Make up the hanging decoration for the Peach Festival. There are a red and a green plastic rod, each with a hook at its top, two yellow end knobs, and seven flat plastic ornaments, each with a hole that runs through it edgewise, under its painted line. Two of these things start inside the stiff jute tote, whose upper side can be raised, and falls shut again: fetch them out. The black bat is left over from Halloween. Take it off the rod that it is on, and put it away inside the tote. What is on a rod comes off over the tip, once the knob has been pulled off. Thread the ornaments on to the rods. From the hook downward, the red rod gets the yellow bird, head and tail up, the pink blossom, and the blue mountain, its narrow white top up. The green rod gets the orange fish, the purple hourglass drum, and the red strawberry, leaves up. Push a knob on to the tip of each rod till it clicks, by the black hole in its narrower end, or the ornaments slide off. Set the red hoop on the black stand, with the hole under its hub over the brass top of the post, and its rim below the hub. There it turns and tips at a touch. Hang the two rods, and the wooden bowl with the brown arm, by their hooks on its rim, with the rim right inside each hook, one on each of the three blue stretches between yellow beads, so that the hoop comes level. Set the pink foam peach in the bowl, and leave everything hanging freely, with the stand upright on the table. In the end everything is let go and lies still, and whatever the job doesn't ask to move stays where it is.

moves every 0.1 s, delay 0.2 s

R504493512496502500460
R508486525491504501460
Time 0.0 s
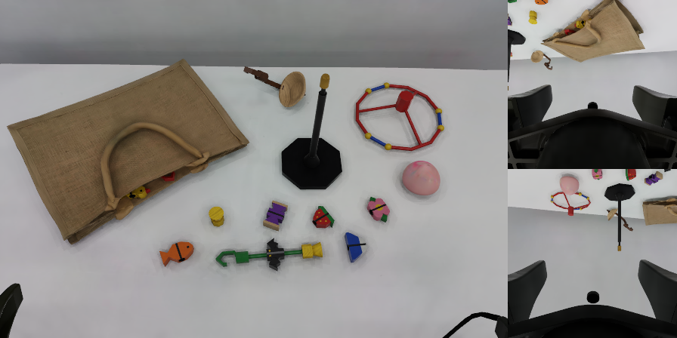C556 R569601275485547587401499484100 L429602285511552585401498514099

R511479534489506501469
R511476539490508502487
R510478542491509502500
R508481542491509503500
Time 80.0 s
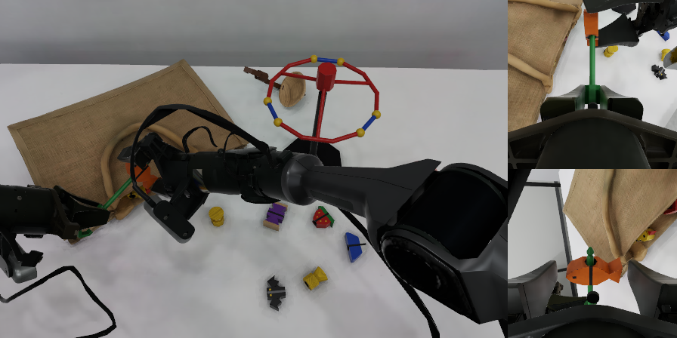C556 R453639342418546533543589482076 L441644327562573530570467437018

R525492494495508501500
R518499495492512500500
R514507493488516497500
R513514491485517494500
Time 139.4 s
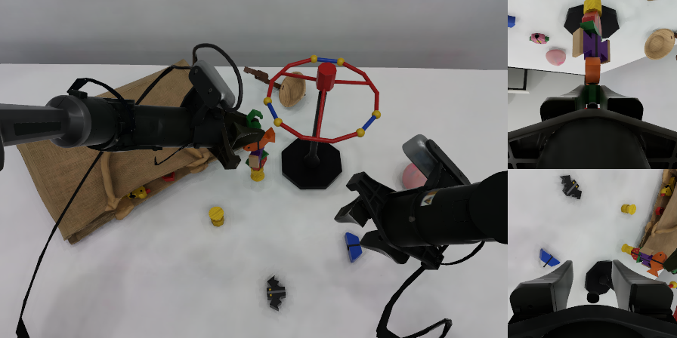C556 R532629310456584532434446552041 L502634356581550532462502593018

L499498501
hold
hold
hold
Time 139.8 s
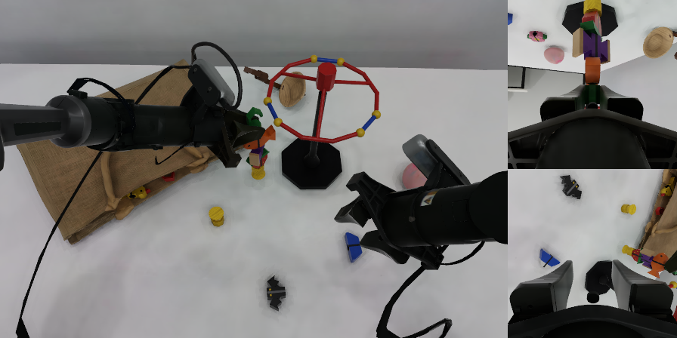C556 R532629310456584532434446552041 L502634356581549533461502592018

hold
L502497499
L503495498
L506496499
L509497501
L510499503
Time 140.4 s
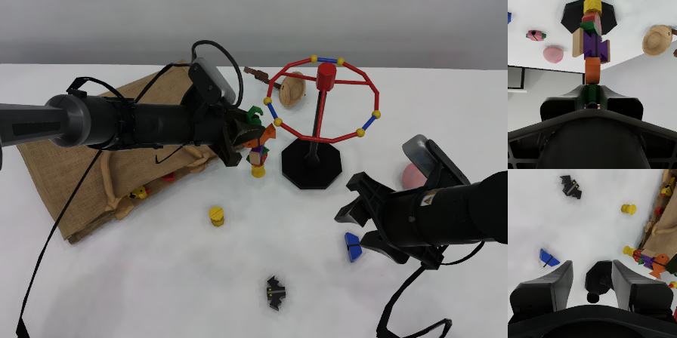C556 R532629310456584532434446552041 L502633357580549533461501592018

L511500505
L510503505
L510506505
L509509504
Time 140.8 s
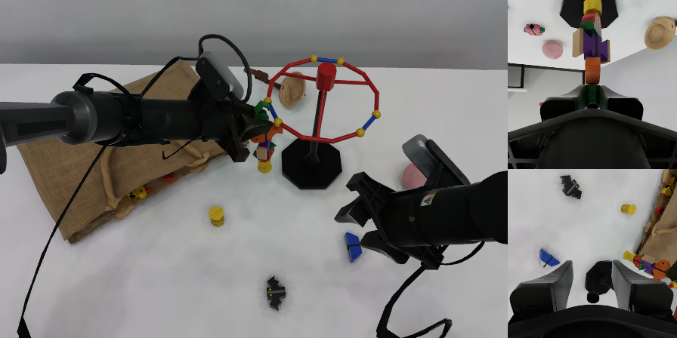C556 R532629310456584532434446552041 L505631357581548534461500592018

L510511503
L510510502499502500490
L510509501
L509507500
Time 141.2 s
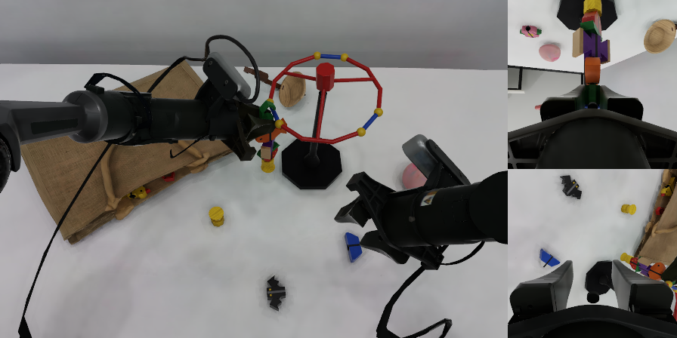C556 R532629310456584532434446552041 L507633359580550534460501592018

L507508499
L505511500499502499490
L505512500
L505509499
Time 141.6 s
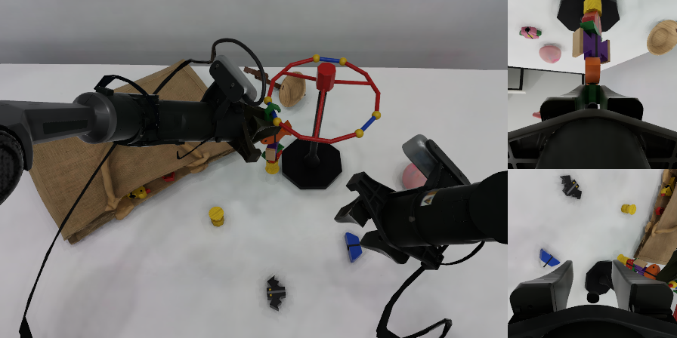C556 R532629310456584532434446552041 L509635359580550534461501592018

L504505499
L504502498
L503502498
L503502498
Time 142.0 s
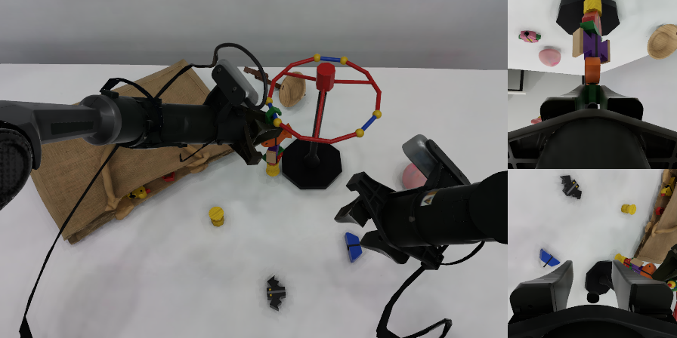C556 R532629310456584532434446552041 L509637360580550533461501592018

L503502498
L503502498
L502502499
hold
hold
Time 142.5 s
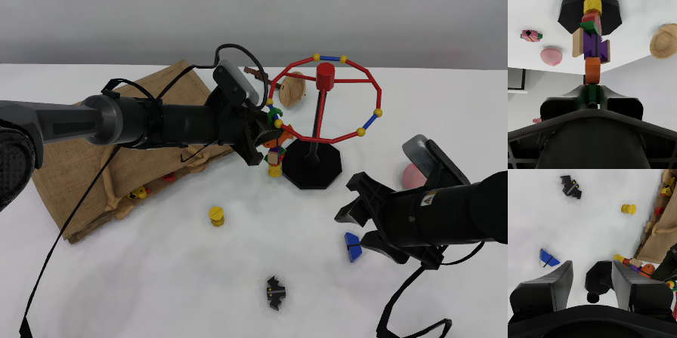C556 R532629310456584532434446552041 L510637360581549532462502593018

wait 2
L500502500500501501490
L501505501500502501490
L501507501500503501490
L501509501500503501490
L500507501500502501517
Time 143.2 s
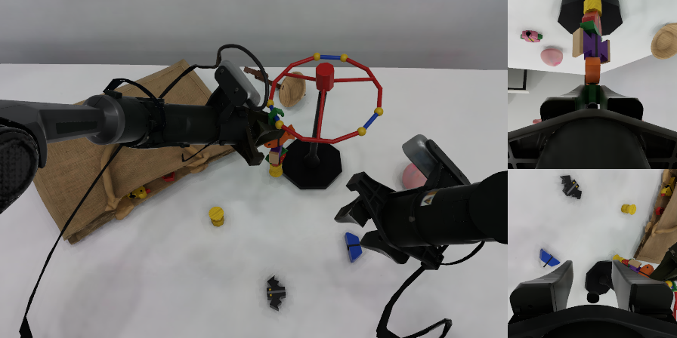C556 R532629310456584532434446552041 L511638360581549531463501593018

L498504501500501501517
L497503501500501501513
L496505501
L496505501
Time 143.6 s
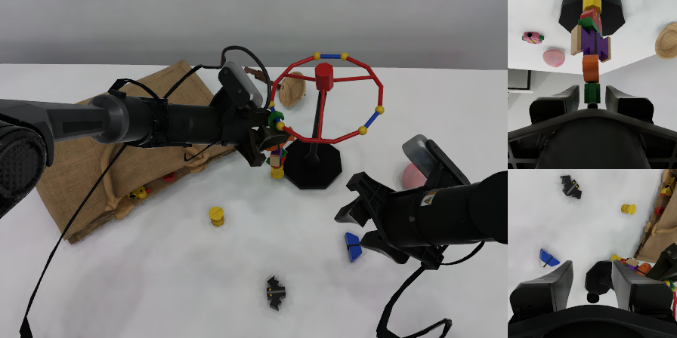C556 R532629310456584532434446552041 L512639360582549529466501594032

L495505501
L487500498
L480494494
R488499507505494501528 L476489490
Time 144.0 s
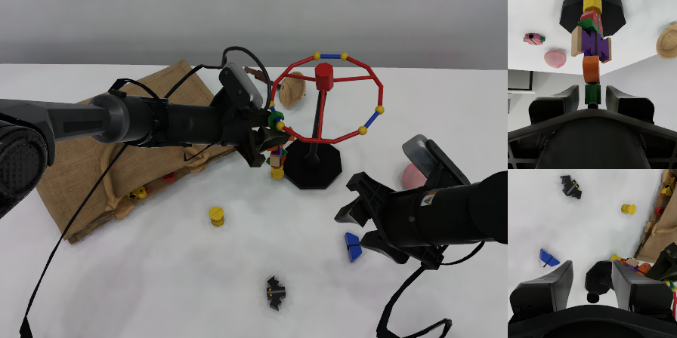C556 R532629310456584532434446552041 L512639360582549529467501594033

R475499514510488501528 L476483489
R465499519515485501516 L473481488501496501505
R460498523517484502500 L470482485500492501505
R460501525518485500500 L466484482501486503500
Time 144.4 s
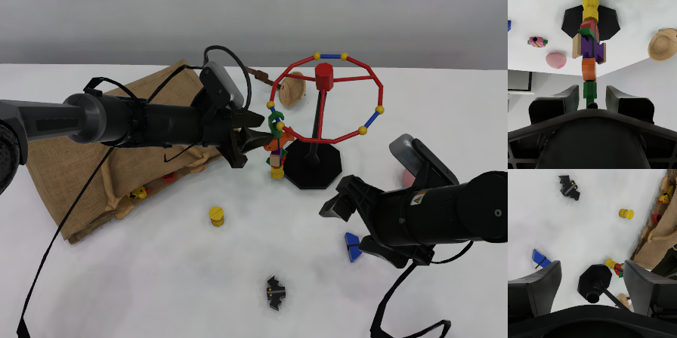C556 R529631311455583532431445546067 L505637358582550529466501594033

R462505525518485498500 L460486485501480504500
R474503519513490498500 L470491492501483503500
R477506518513491495500 L469496497501482504500
R475510519514491493500 L466499499500479505500
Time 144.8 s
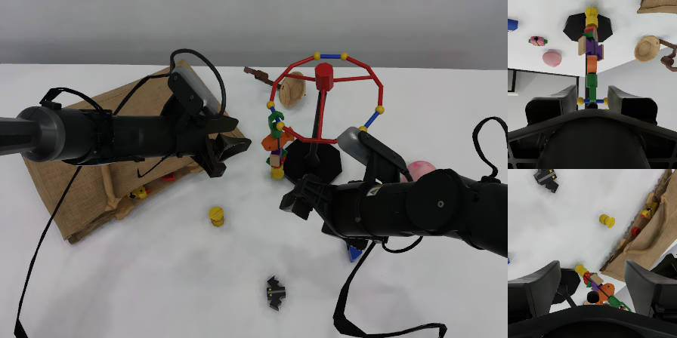C556 R516634318449578537423440520069 L494632352576552539453501588037

R471515521517489491500 L460503500498476507500
R471516522518488489500 L458506501497475507500
R471515522518488489500 L461512497493477507500
R471514522518488490500 L463517492489479507500
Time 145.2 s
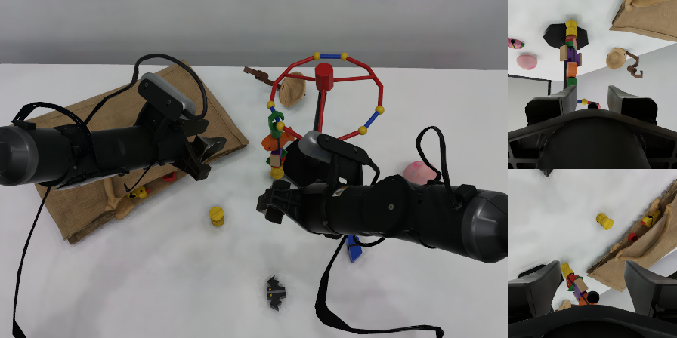C556 R509640323452577542416446501069 L483631352562556555434498576037

R471514521518488490500 L465521488485481507500
R470514521519487489500 L467523484484481506500
R470513521519487489500 L467522483484481506500
R470512521519488489500 L468522483484481506500
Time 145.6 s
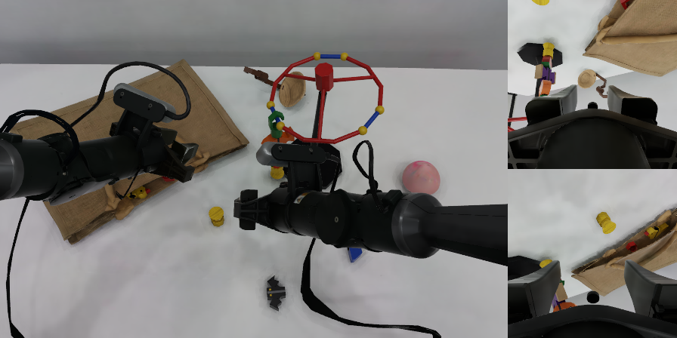C556 R500648329456576548411460481069 L471636351544566561419500558037

R472511523519489490500 L466519485485479505500
R472510526519490490500 L465517487486479505500
R474507531520491490500 L465515489487478506500
R475505534520491490500 L464513491487477506500
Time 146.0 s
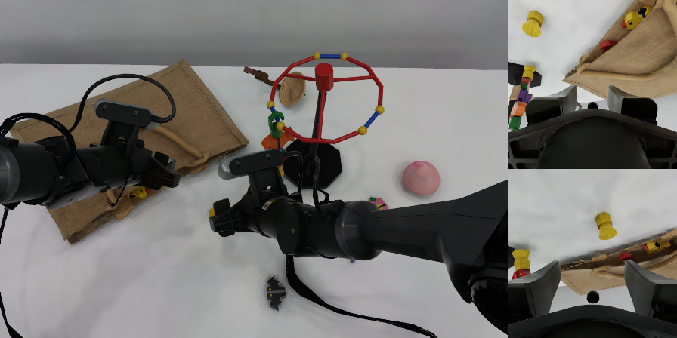C556 R493654334458573554410476463069 L462642348528577557409502542037

R483500525514495494500 L462509495489476505500
R491496515508498498500 L463508498490476505500
R496493508504500501500 L473507498493482504500
R497492505 L475508498492483503500
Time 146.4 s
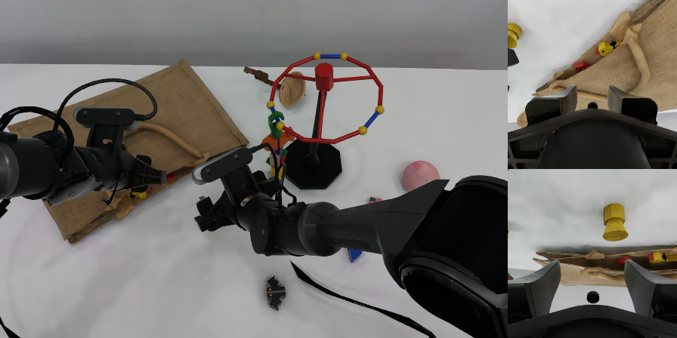C556 R486660343460567563414496449069 L451646346509585551401500517037

R497492505 L476508498492483502500
R496492504 L479507498492486502500
R497493504 L481508496490486500500
R498495503 L484508495489487499500
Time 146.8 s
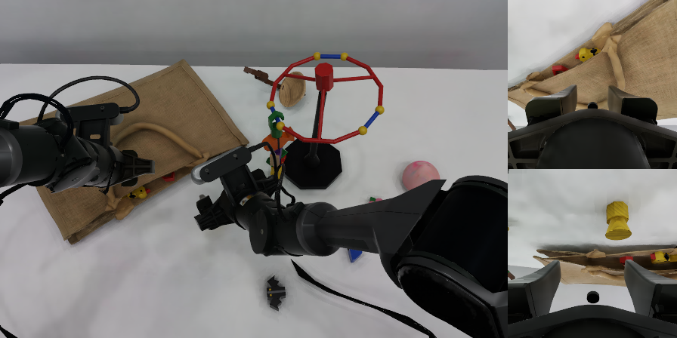C556 R485659344460566564414497449069 L444648347498589546400498498037

R499497502 L486508494489488498500
R499497501 L490506494492491499500
R499498500 L492505494493492498500
L491504496493492497500
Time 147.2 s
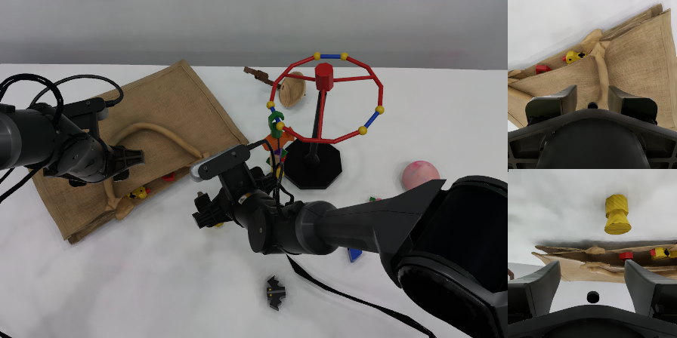C556 R485658345459565565414497449069 L439649347493593537401499484037

L490504497492491496500
L489504497491491496500
L493504495493494497500
L496503494495497499500
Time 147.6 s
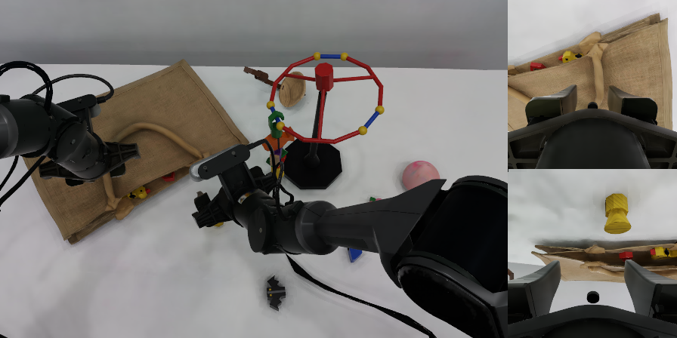C556 R485658345459565565414497449069 L437650348494594532403502476037

L499503494496499500500
L499503495497500501500
L499502496
L499502496
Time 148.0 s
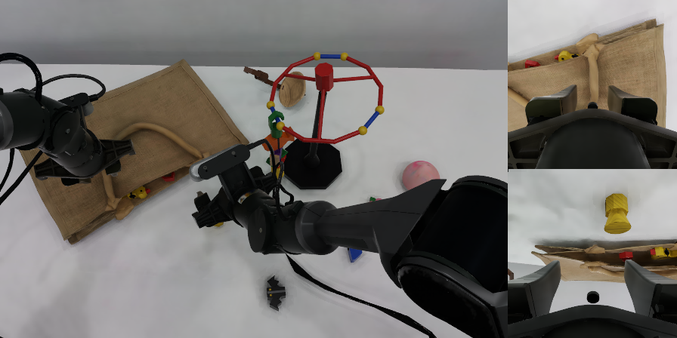C556 R485658345459565565414497449069 L435650348494596528405503470037

L499502496
L500501498
hold
hold
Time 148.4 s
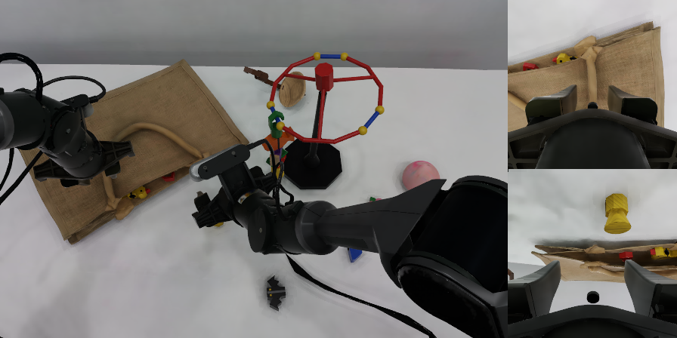C556 R485658345459565565414497449069 L435651347494596526405502470037

hold
hold
L500509501
L500517502
L500516503
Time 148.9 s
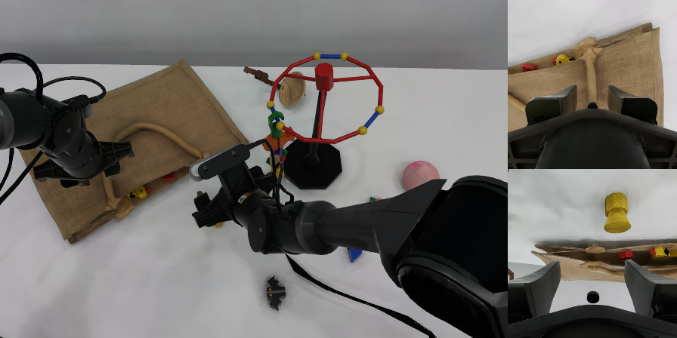C556 R485658345459564565414497449069 L435651347493596526404501470037

L500515503
L499515503
L499515502
L498511501
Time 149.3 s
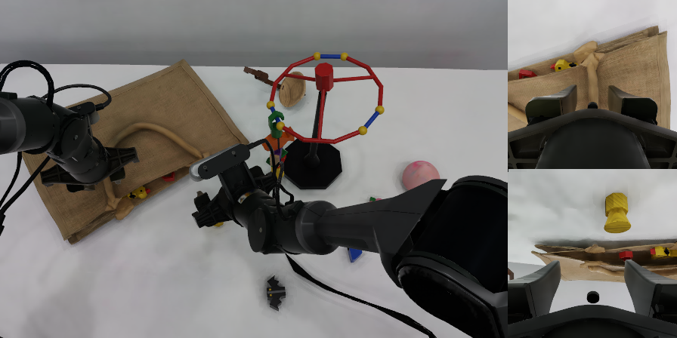C556 R485658345459564565414497449069 L435656347494597525404501471037

L498509501
L498509502
L498510502
L497510501
